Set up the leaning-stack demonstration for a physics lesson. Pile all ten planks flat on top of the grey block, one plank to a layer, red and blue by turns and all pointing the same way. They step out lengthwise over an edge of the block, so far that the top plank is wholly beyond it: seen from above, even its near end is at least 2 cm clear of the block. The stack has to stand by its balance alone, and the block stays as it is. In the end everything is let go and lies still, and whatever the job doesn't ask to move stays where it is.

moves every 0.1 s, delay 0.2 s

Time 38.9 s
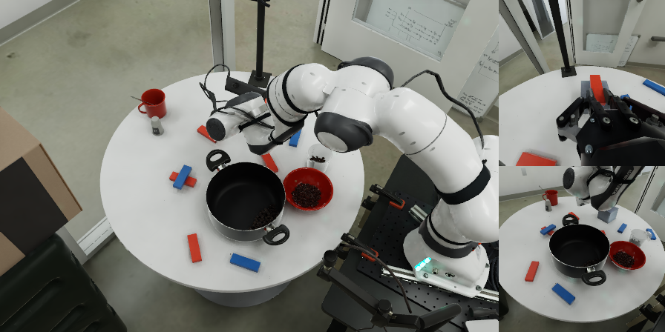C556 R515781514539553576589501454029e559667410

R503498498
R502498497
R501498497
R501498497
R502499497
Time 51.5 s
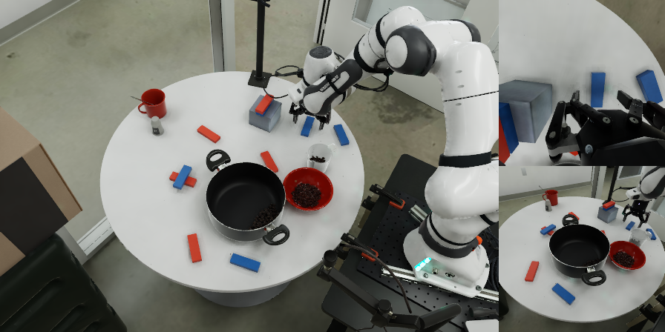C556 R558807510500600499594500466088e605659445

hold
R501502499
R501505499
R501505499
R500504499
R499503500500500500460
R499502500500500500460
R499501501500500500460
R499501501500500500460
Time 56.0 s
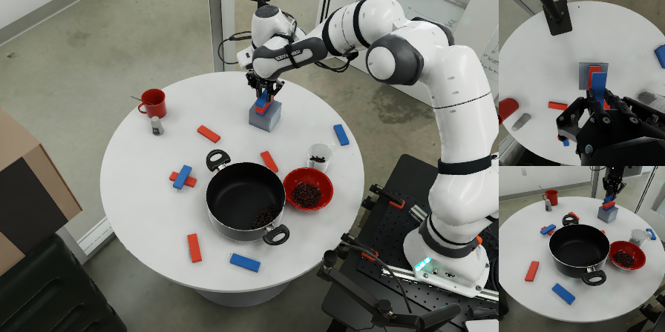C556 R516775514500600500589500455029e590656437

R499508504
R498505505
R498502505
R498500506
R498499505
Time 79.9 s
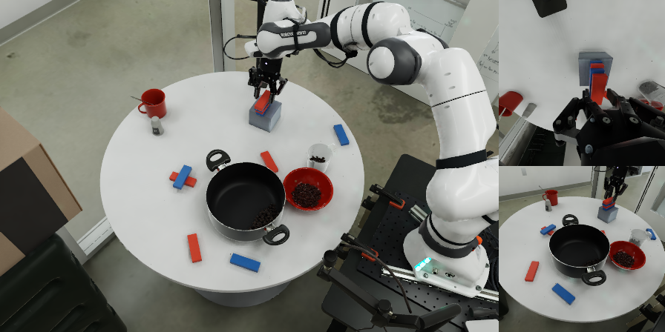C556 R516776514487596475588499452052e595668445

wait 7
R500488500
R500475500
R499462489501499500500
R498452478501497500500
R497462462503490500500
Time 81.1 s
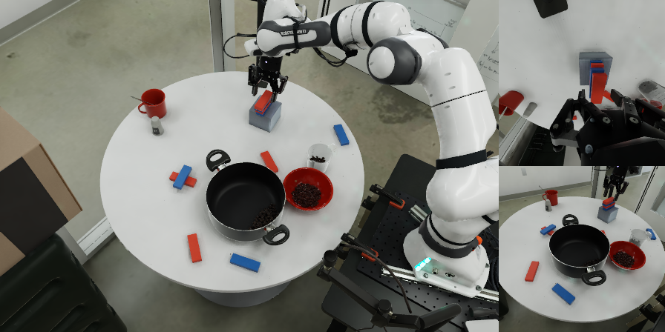C556 R516774515487596475588499452063e595666444

R500476449505483499500
R504490457504485499500
R506500456506485499500
R507504457507484499500
R506505453508483500500
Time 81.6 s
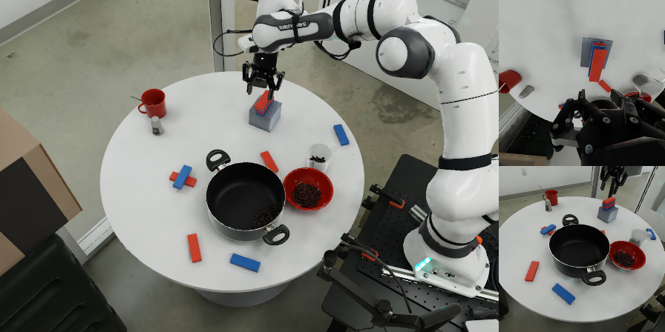C556 R512763504489596475593501464063e596655440

R504503449509482500500
R504500447509481500500
R504499447509481500500
R505498447510481500500
R505499447510481500500
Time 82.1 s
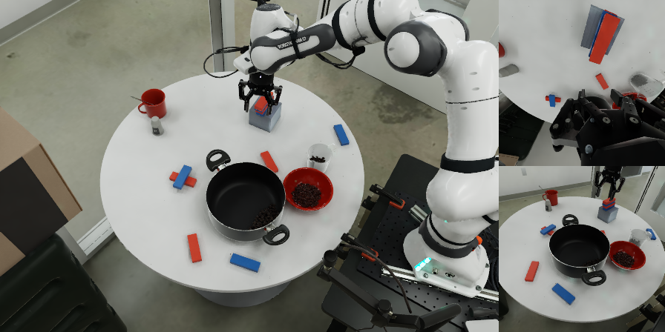C556 R510765488493597478599503484063e596647434

R505499448510481500500
R504499448510481501500
R503499449510481501500
R503498449509481501500
R503498449509481501500
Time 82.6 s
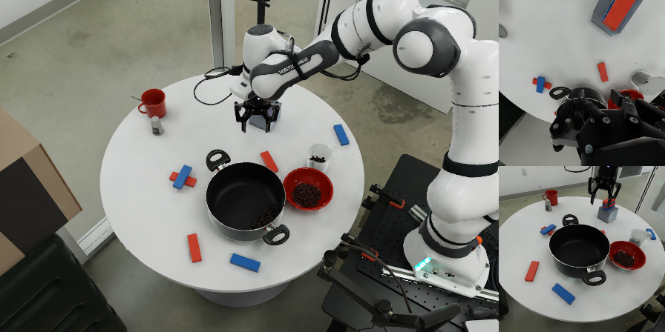C556 R508767469498599484600503506063e596639427

R502498449509481502500
R502498450509481502500
R501498450509480502500
R501498449509480502500
R500497450509480502500
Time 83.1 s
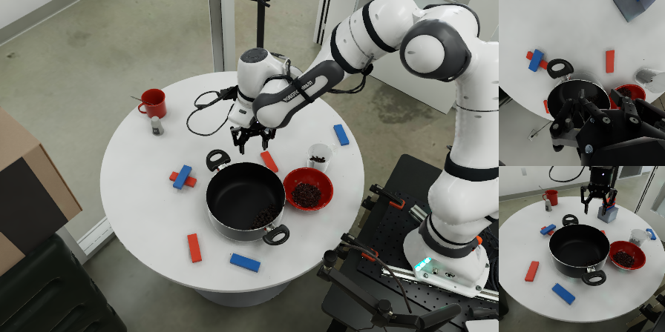C556 R507768451500599490596503528063e594634420

R500497450509480502495
R500497450509480503495
R500497450509481503500
R500497449508481503500
R499497449508482503500
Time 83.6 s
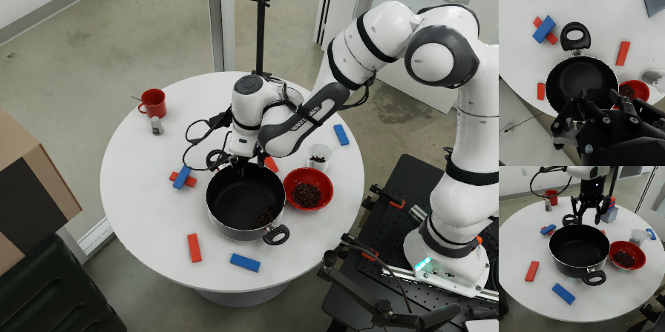C556 R505769433502600497586500551058e592630413

R498497449508482503500
R498497449508482504500
R498497448507482504500
R498497448507483504500
R498497448507483504500
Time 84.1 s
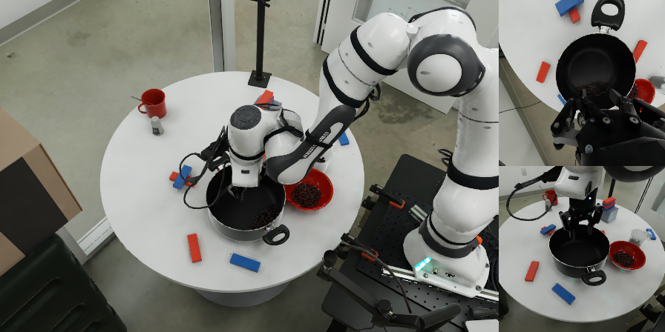C556 R503770416502600505572496569058e589628406

R497498448507482504500
R497498448506482504500
R497500450507480504500
R497502452507477504500
R498510454506480504500
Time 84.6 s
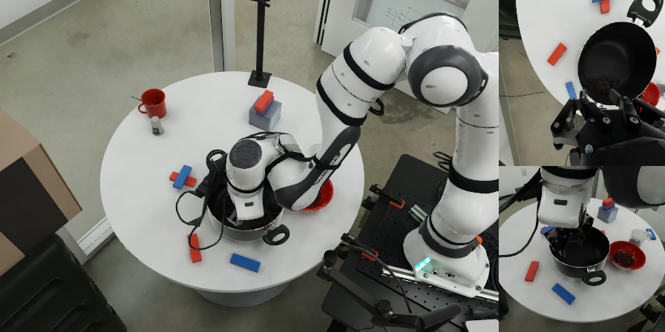C556 R501771398499599512554490583058e586627400

R498518455505483504500
R499518465502489503500
R499529471500494503500
R498538477498497503500
R495547479498498503500
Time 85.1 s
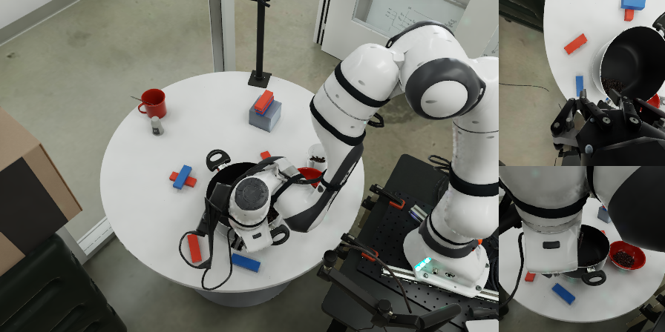C556 R500774385495598520536483592058e582628395

R494540480497499503500
R493540481496499503500
R493536484496499503500
R493533487496499504500
R494530487496499504500
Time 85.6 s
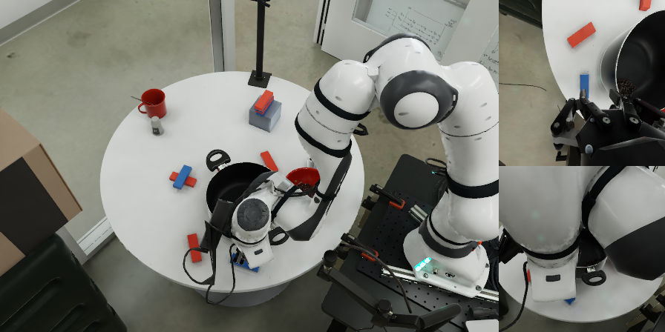C556 R501788381495598521534481592058e573636395

R495526486496499503500
R495520485496499503500
R495516485496499503500
R495514485497499504500
R496513486497499504500
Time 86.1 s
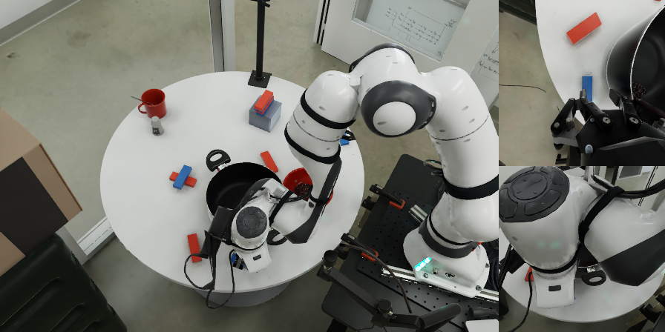C556 R500797382495598521534482592058e567642396

R498515486496499503500
R499518486495499502500
R500520486495499502500
R500520486495499502500
R501520486495499502500
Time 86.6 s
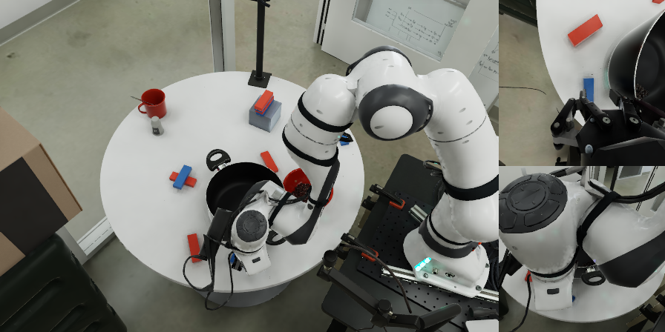C556 R499797382494597523534481592059e566643395

R501520485494499502500
R502520485494499501500
R502519485494499501500
R502519485494499501500
R502519485494499501500
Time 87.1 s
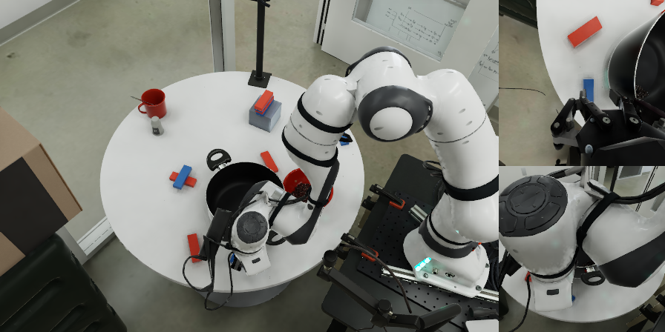C556 R499798382493597523534480592059e566643395

R502519485494499501500
R502524483494499501500
R503528480493499501500
R503533478493499501500
R504537475493499501500
R505537476493500501500
R505533479493500501500
R500523480494500502500
R497515481495499503500
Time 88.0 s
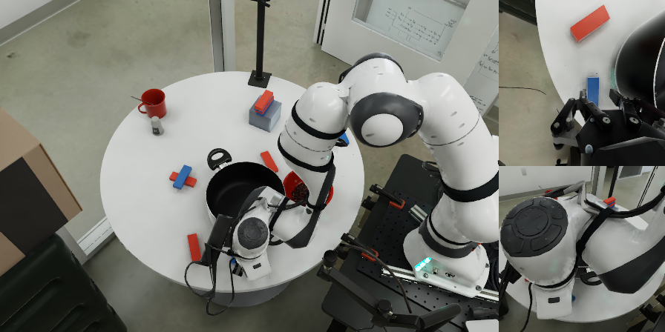C556 R500804380494597522534481592059e563647394

R497511480495499503500
R498510480495499503500
R499513479495499503500
R500514480495499503500
R501514480495499503500
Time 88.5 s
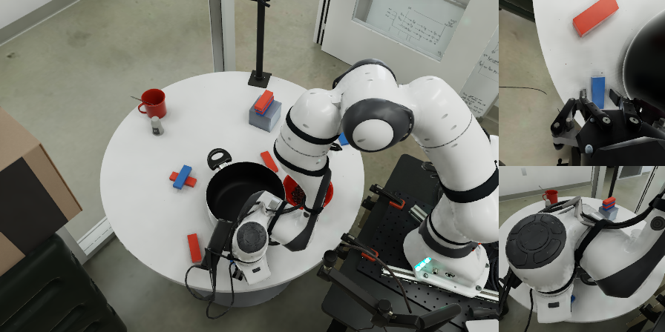C556 R500808378494598521535482592059e561651395

R500500500500500500500
R500500500
R500496502
R501496498
R502496494
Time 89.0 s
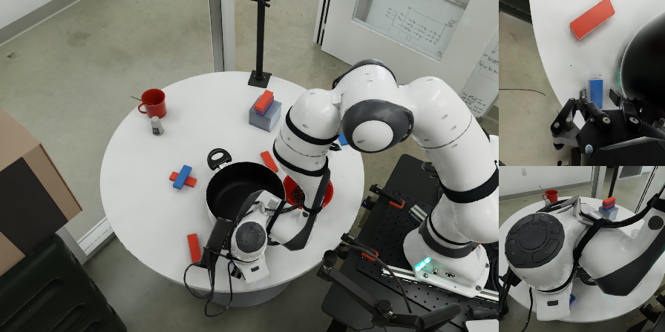C556 R499808381494597523536480591059e560651394

R503496493
R503496493
R503496490497498501500
R503495488496498501500
R503495485494497502500
R503494483493497502500
R503494483493497502500
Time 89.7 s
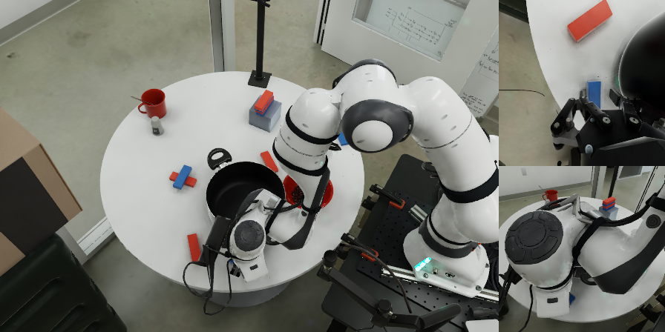C556 R498808381494597523535480591059e560651395

R504494486494498502500
R505495487495498501500
R506495488495498501500
R506495488495498501500
R506495488495498501500
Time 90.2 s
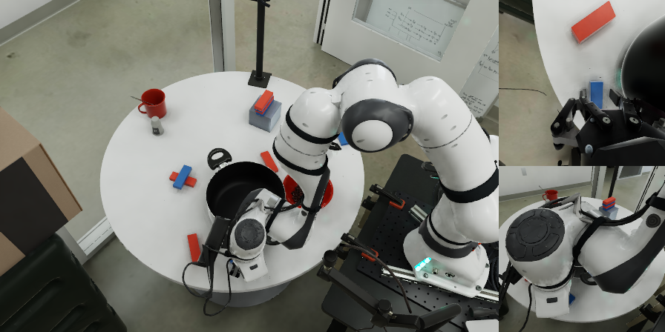C556 R498808380493598521535482592059e561651395

R506495490496499501500
R505496494
R503497498
R501498500
hold
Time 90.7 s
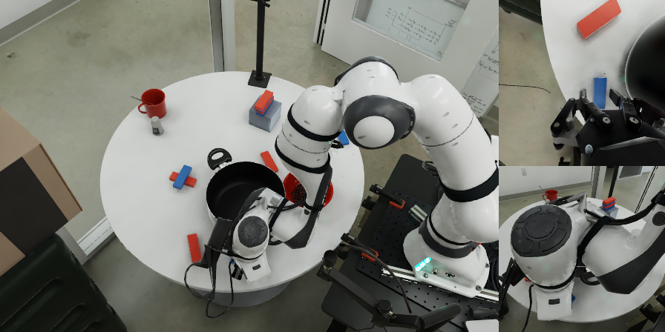C556 R499807377493598517534487593059e561650396

hold
hold
hold
hold
hold
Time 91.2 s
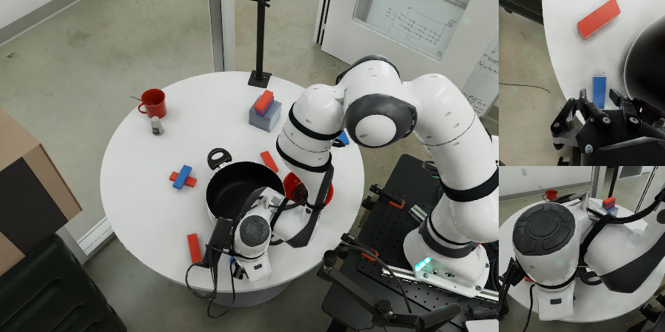C556 R499806377492598517533487594059e562649396

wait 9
R498503502
R496505504502500500500
R495507506
R496507505
R497507503
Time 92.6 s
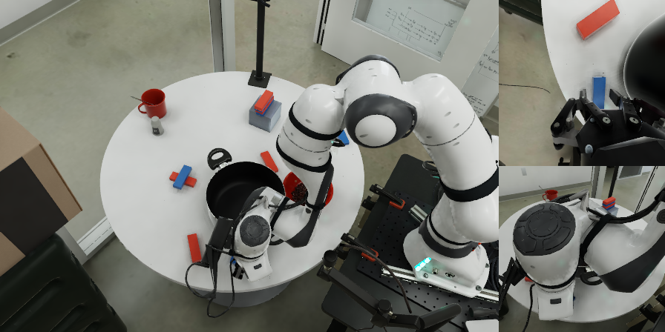C556 R499806378492598517534487593059e562649396

R498506501
R498505500
R498504500
R498504501
R499503501
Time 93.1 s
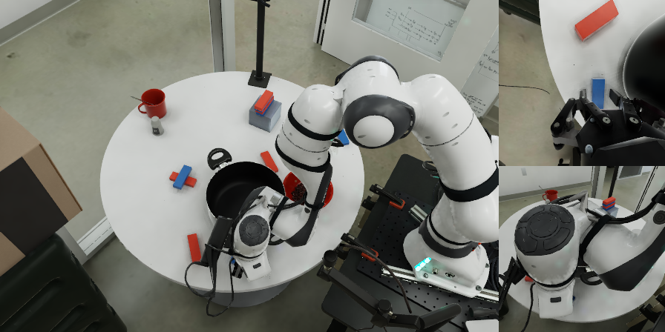C556 R499807378492598517534487593059e562650396

hold
hold
hold
hold
hold
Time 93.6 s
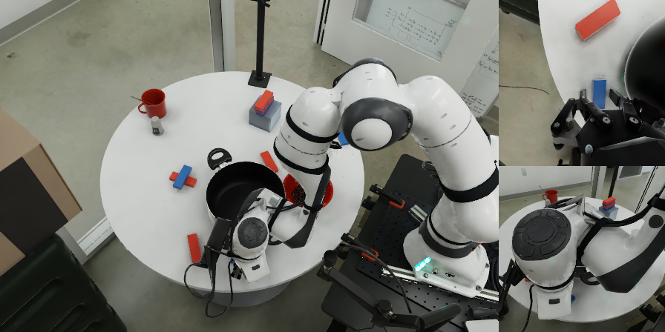C556 R498808378492598518533486593059e561651396

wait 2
R501498500
R501498500500500500460
R501498500500500500460
R501498500500500500460
R501498500500500500460
R502498501500500500465
